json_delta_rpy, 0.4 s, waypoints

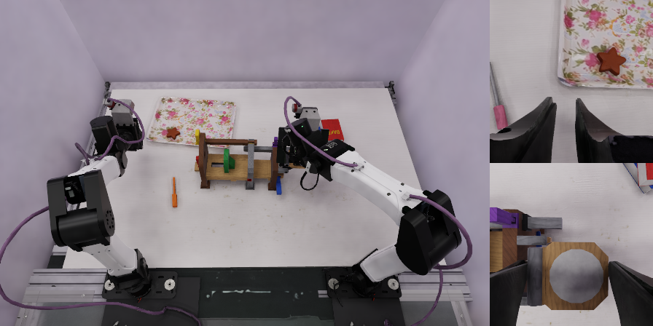R 341 -137 153, 73 -1 -68, -3 -100 -1, 78. L 445 362 110, 90 -9 -42, -8 -100 5, 22. Camera -189 24 952, 53 -1 -85, 0 -100 0

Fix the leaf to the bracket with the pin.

{"right": {"position": {"x": 0.3, "y": -1.1, "z": -0.1}, "rotation": {"roll": -0.1, "pitch": -0.3, "yaw": -0.3}, "grip": 0.43}, "left": {"position": {"x": -37.9, "y": 69.2, "z": -36.5}, "rotation": {"roll": 2.2, "pitch": -8.6, "yaw": 16.2}}}
